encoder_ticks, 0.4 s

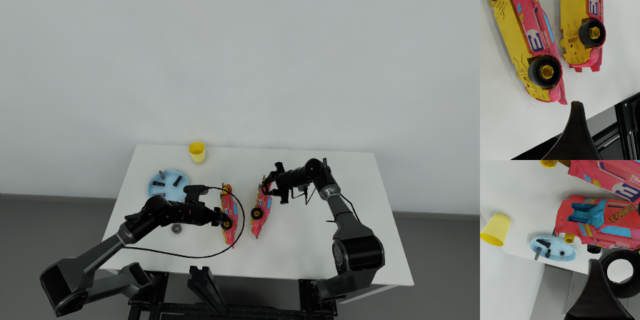R joints 12 92 -71 39 65 74, 311 -112 212, 10 61 -78, -96 -13 -23, 37. L joints -43 66 -57 -18 51 -29, 179 55 246, 25 -56 -79, -21 -83 52, 58. Camera -134 -39 1023, 57 3 -82, 5 -100 -1
2185,3091,1244,2489,2783,2892,37,1556,2794,1395,1840,2625,1712,58

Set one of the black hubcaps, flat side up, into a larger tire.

2219,2997,1323,2680,2790,2856,25,1642,2689,1450,1631,2579,1850,58
